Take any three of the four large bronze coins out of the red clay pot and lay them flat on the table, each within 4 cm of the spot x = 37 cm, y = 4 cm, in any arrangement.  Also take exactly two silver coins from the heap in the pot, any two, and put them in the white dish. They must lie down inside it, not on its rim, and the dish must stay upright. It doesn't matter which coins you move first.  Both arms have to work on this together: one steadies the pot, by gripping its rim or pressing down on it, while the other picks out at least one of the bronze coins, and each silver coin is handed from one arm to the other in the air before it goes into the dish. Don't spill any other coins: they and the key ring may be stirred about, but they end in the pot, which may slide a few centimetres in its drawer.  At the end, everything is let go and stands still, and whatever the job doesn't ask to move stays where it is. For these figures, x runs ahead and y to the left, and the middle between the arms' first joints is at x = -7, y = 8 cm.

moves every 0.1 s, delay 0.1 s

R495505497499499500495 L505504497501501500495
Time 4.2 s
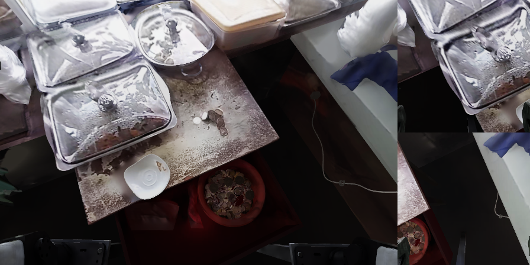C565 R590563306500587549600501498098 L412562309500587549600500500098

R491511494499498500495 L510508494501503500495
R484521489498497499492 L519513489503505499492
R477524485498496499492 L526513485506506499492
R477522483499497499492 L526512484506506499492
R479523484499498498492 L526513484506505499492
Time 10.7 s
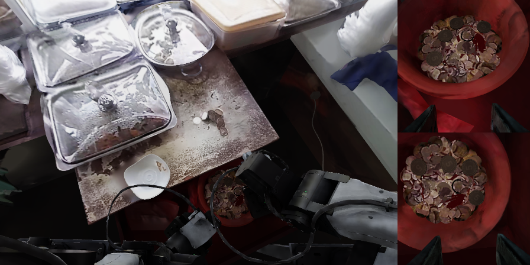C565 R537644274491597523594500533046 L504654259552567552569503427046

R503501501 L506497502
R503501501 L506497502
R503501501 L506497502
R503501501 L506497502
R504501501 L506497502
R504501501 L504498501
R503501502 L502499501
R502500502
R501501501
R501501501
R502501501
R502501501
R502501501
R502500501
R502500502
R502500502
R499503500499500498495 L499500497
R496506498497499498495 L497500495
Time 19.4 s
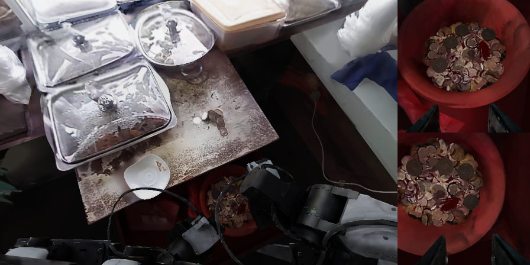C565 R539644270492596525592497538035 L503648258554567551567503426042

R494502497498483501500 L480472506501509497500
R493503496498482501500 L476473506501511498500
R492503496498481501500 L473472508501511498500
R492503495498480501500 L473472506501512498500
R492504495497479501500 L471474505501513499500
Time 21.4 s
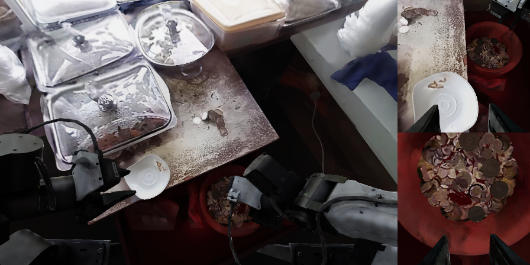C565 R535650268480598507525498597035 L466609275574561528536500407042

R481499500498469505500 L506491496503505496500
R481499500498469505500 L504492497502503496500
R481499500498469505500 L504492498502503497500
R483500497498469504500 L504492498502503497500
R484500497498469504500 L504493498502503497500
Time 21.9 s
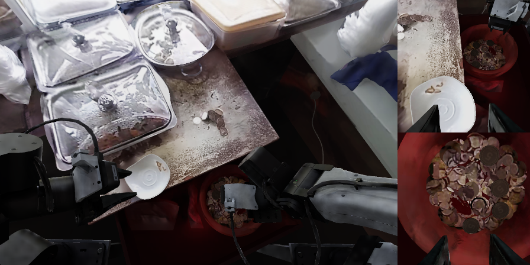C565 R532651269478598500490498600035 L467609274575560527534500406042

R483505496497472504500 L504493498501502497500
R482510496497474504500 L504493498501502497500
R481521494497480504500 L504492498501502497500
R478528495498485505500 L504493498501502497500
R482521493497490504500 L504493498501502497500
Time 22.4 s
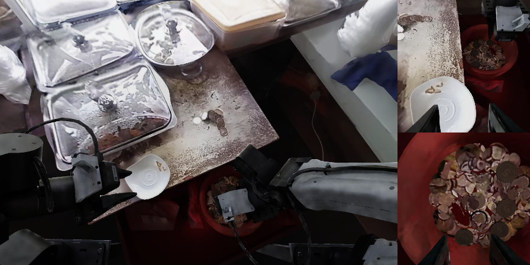C565 R529658269479598494465498594035 L467609274575560527534500406042

R485520490496493503500 L504493498501502497500
R483519493497495504500 L504493498501502497500
R486521491496496503500 L504493498501502497500
R489517490495497502500 L503493498501502497500
R488513491496498502500 L503493499501502497500
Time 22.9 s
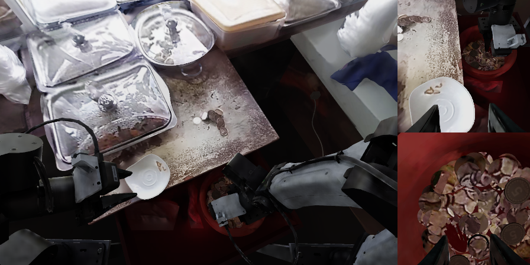C565 R527667268479598493461498592035 L467608274576560526533500406042

R488511492496498503500 L502495499
R488510493496499503500 L501496500
R489510494496500503500 L500497501
R488509493496500503500 L500497501
R488509493496499503500 L500497501
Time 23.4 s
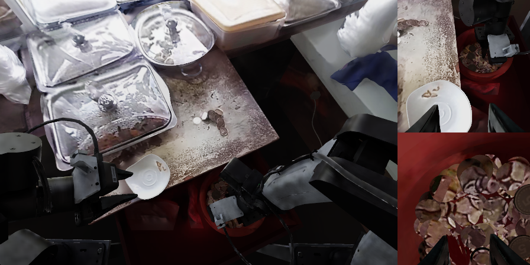C565 R526671267479597493460498592035 L468607273577558525532499405042

R489509493496499502500 L500497501
R489507494496499502500 L500497501
R489504495496500503500 L500497501
R488502497497500504500 L500498501
R489501496497500503500
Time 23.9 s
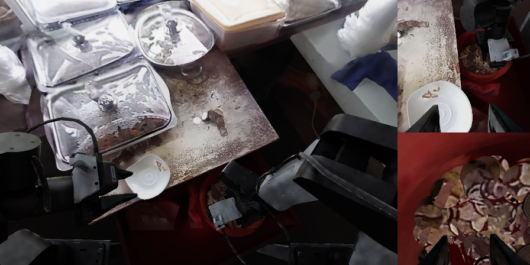C565 R525672267479598493460498592035 L468607273577558525532499405042

R490502495496499503500
R490502495496499503500
R491502495496499503500
R490501495496499503500
R490501495496499503500
R490501495496499503500
R490501495496499503500
R490501495496499503500
R492501495497499502500
R496501496
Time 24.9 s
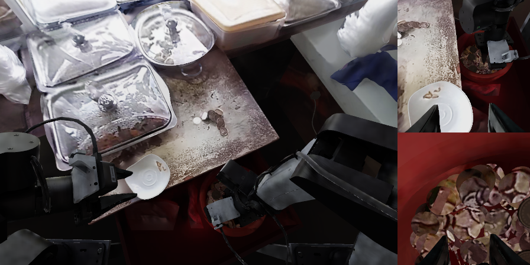C565 R523673266477597491459499591035 L468607273577558526532500405042

R498501497
hold
hold
hold
hold
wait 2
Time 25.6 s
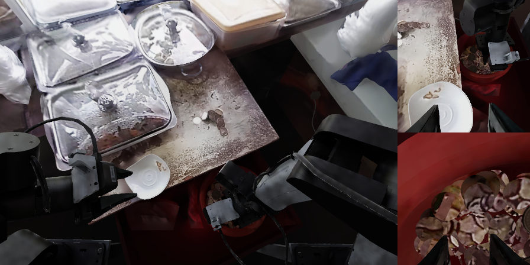C565 R523673265477597490459500591035 L468607274577558526532500405042

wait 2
R497502501
R496504501
R496504501
R499504500
R500504499
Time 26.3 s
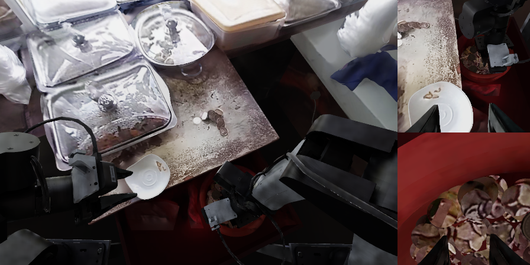C565 R522674266477597490459500591035 L468607274577558526532500405042

R501503499
R502501499
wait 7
R501503499
R500506499
R501507498
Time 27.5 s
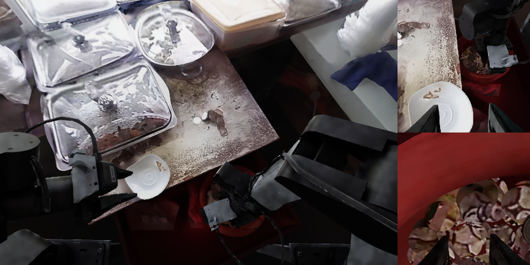C565 R521675266476597490459499591035 L468607274577558526532500405042

R502505498
R500502499
R500502499
R500502499
R500502499
R500502499
R500502499
R500502499
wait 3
R501501499500500500495
R501501499500500500495
R502501498499500499492
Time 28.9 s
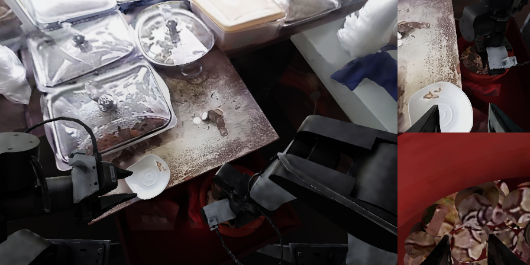C565 R521676266476597490460499591030 L468607274577558526532500405042

R502501498499500499492
R503501497499500499493
R503501497
R503501497
R503501497
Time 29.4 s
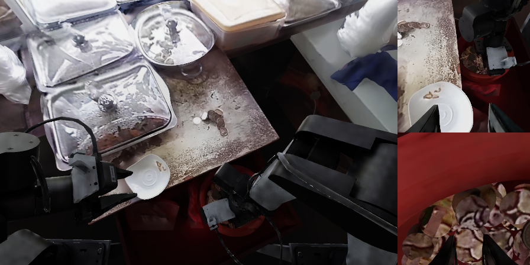C565 R521676266476597490460499592023 L468607274577558526532500405042

R503501497499500499506
R503501497
R503501497
R503501497
R503501497
R503501498
R503501497
R503501498
R503501498
R503501498
R503501498
R503501498
R503501498
R503501498
R502501498
R503501498
R503501498
R503501498
R503501498
R503501498
R503501498
R503501498
R502501499
hold
R501497500 L503498501500501499509
R501493500 L507495502500503497509
R504480501 L515490505500507493505
R506468504 L522487506499511489500
R501456513504500504500 L526484505498514488500
R494449521507499508500 L526482503497515487500
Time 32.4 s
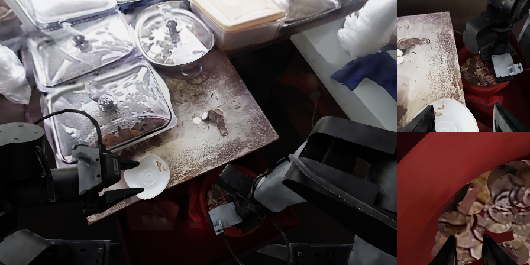C565 R527671262482597485460507591023 L473604277584549521524500403050

R495452520507499508500 L524480502498514488500
R497453518508497509500 L526478501498515486500
R497452517509496510500 L528477502499516485500
R495458516509496510500 L523481499497514488500
R491460516512494513500 L526481498495515488500
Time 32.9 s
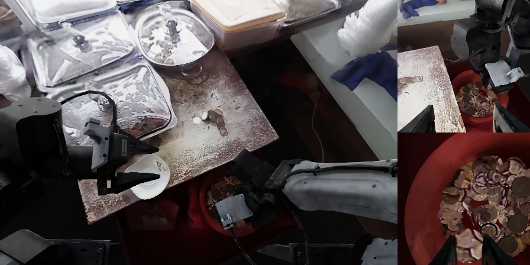C565 R528654266477597489459500591023 L483597282594534507508498400050

R491461514514492516500 L530476500496517485500
R490458514516490519500 L533478499495519484500
R489458513518489520500 L532484495493520484500
R489459511518488519500 L530491489491520486500
R489459510518488519500 L526497485488519490500
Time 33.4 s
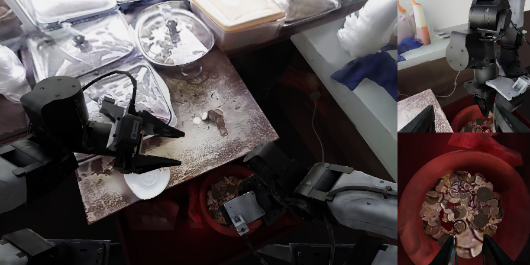C565 R527642268460592500453479586023 L494588285599512490489508401050

R488458511519488520500 L519504484486515495500
R488458511519488521500 L514508487485511499500
R488457510519488521500 L509509490486507502500
R489457509519488521500 L505510493488504503500
R489457508520488521500 L504507495492502503500
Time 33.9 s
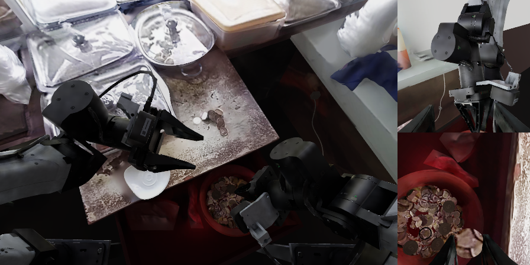C565 R523628271437577512451449571023 L500586282597500474474505404050

R489456508520488521500 L503507495493501503500
R490456507520488520500 L503507496494501503500
R491456506519488520500 L503507496495501502500
R491456504520487520500 L503507496495501502500
R491456503520487520500 L503507496495501502500
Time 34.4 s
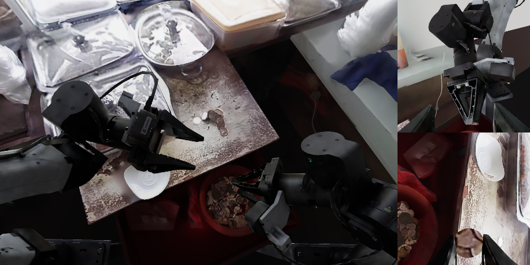C565 R520614274419556517459424551023 L500586282596500474474504404050

R492456502520487520500 L503508496495501503500
R493456502519488520500 L503508496495501502500
R493457500519488520500 L503508496496501502500
R494459499518488519500 L503508496496501502500
R497470497512491513500 L503509497495501503500
